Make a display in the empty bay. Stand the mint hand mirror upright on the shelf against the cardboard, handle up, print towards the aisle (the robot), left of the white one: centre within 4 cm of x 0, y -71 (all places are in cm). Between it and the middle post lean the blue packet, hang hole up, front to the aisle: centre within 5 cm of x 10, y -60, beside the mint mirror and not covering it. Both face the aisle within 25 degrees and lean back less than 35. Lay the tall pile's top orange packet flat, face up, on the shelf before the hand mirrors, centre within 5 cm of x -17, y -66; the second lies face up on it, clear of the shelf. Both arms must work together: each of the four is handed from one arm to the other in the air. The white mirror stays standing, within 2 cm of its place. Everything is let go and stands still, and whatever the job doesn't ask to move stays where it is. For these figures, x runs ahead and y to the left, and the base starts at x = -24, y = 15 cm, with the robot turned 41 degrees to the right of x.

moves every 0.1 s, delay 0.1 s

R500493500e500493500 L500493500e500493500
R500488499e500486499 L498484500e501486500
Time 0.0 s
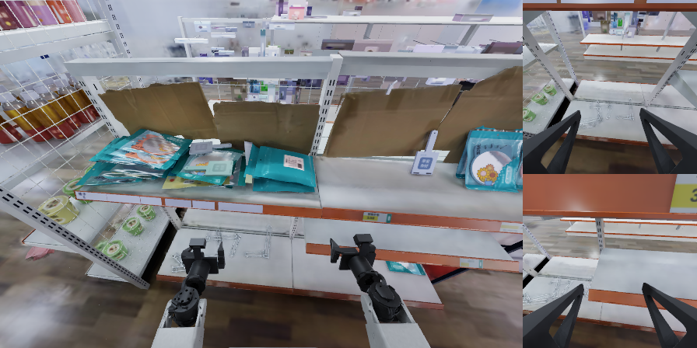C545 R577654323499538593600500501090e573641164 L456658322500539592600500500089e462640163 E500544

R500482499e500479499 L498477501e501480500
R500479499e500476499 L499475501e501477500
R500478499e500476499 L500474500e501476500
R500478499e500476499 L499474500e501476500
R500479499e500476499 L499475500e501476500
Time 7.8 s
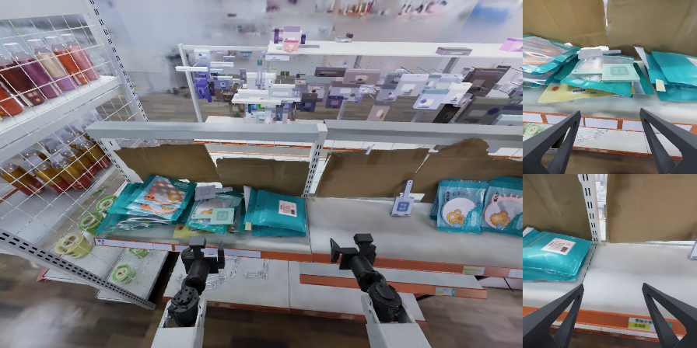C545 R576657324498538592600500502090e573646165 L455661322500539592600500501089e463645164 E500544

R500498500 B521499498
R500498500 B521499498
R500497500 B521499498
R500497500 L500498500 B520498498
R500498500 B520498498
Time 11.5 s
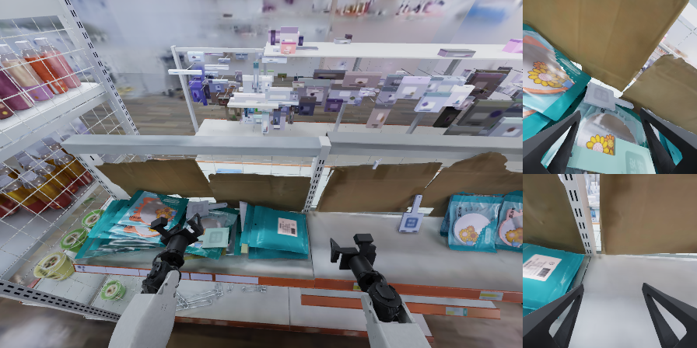C544 R573658325498538592600500502090e570647166 L427650341493526596582447520089e426647181 E500544

R500498500 L465485520499492485500e461489524
R500498500 L465486520498491485500e462487524
R500498500 L466486519498491485500e464486524
R500498500 L468487517497492485500e465484523
R500498500 L469487515496492485500e467483521
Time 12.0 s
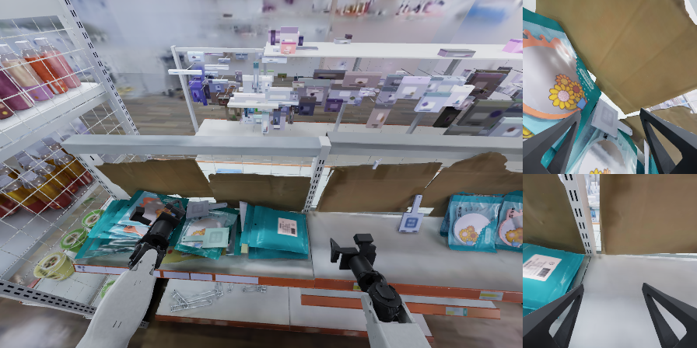C544 R573658324498538592600500502090e570647166 L411646350487533593559427534089e409642192 E500544

R500497500 L471487514495493486500e469482521
R500497500 L474487513496493486500e471482520
R500498500 L477487511496494487500e473482518
R500498500 L480488509495494488500e476482516
R500498500 L482488508495495490500e479483515
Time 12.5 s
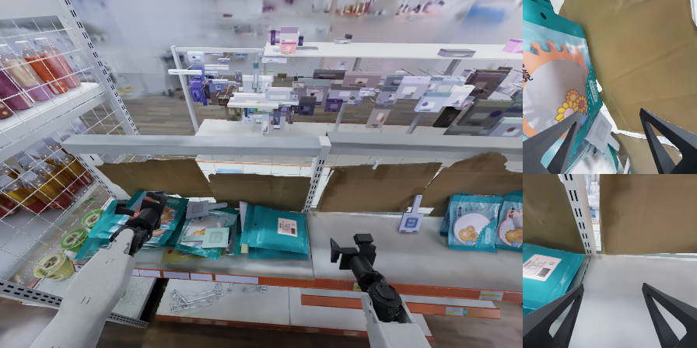C544 R573658324498538592600500502090e570647166 L400643355486545588534419547089e396635200 E500544

R500498500 L485488507496496491500e481484514
R500497500 L488490505496497492500e484486511
R500497500 L491492504497497494500e488488509
R500498500 L493492503498498496500e491491507
R500498500 L496494502498499497500e495493504
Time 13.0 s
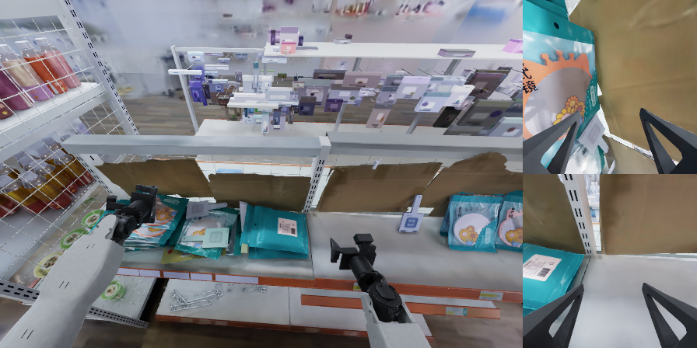C544 R573658324498538592600500502090e570647166 L395639357488552585521418553089e389631205 E500544

R500498500 L498496501e497496502
R500498500 L498497501
R500498500 L499498500
R500498500 L499498500
R500497500 L499497500
R500498500 L499497500
R500498500 L500498500
R500498500
R500498500
R500498500 L500498500
R500498500 L500498500
R500497500 L500498500
R500497500 L500498500
R500498500 L500498500
L500498500
R500498500 L500497500
R500497500 L500497500
R500498500 L501498500
R500498500 L500497500
R500498500 L500497500
R500498500 L500498500
R500498500 L500498500
R500498500 L500497500
R500497500 L500498500
R500498500 L500498500
R500498500 L500498500
R500498500 L500498500501500500460
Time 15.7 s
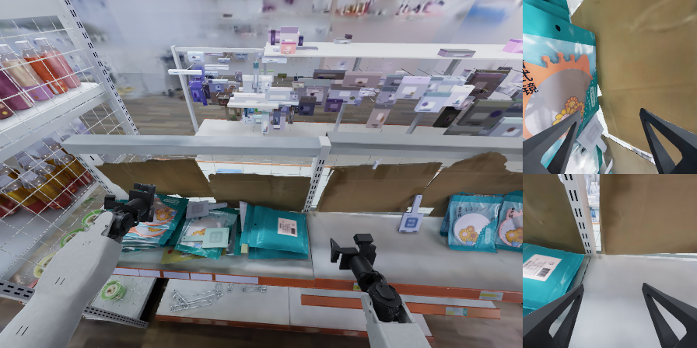C544 R573658324498538592600500502090e570647166 L394639357489553584520419555089e388630205 E500544

R500497500 L500498500500500500460
R500498500 L500498500500500501469
R500498500 L500497501500500501489
R500498500 L500498500
R500498500 L500497500
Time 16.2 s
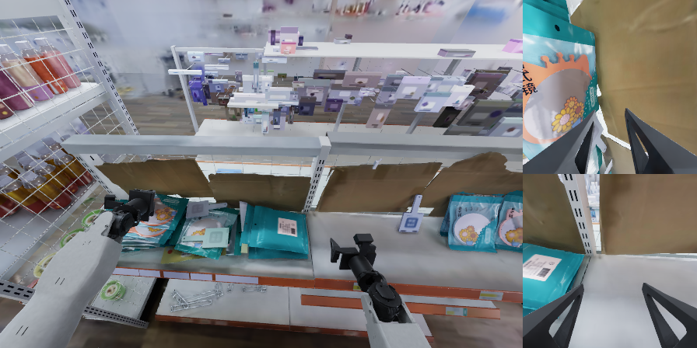C544 R573658324498538592600500502090e570647166 L394639357489553584520418554044e388630206 E500544

R500498500 L500497500
R500497500 L500503501
R500497500 L500509503
R500498500 L500520506
R500498500 L501530508
R500498500 L499533505
R500497500 L497532501
